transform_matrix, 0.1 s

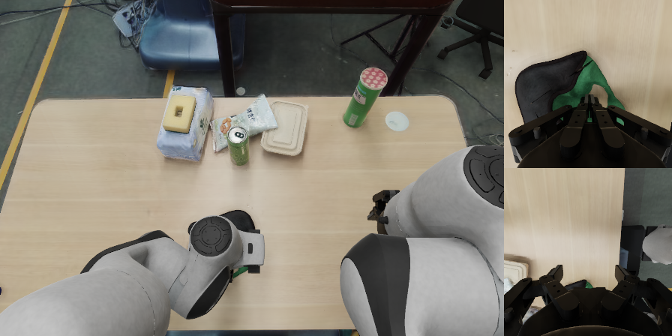R 332 -251 313, 1 0 -100, -100 -1 -1, 85. L 337 30 37, 2 -3 -100, -100 -1 -2, 1. Camera 220 -37 902, 40 2 -92, 2 -100 -1
right matrix: 0.006 -1.000 0.009 0.332 -1.000 -0.006 -0.004 -0.251 0.004 -0.009 -1.000 0.313; gripper: 0.085
left matrix: 0.007 -1.000 0.024 0.337 -1.000 -0.008 -0.025 0.030 0.025 -0.024 -0.999 0.037; gripper: 0.001

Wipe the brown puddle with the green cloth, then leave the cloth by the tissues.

left gripper: 0.000
